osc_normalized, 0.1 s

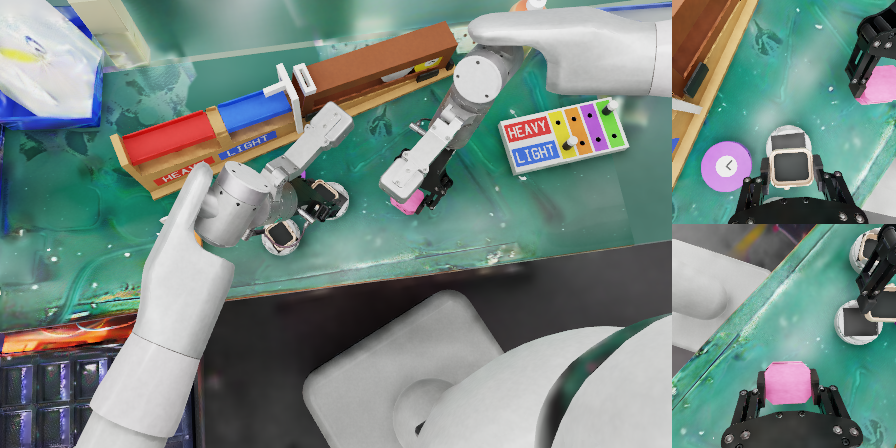R 343 -102 75, -17 44 -88, 93 36 -1, 43. L 415 14 74, 6 -48 -88, -95 -30 9, 44. Camera 192 124 948, 19 -12 -97, -53 -85 0

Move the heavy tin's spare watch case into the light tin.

[0.000, 0.000, 0.000, 0.000, 0.000, 0.000, 0.01, -0.002, -0.016, -0.014, -0.005, 0.010, 0.013, 0.05]
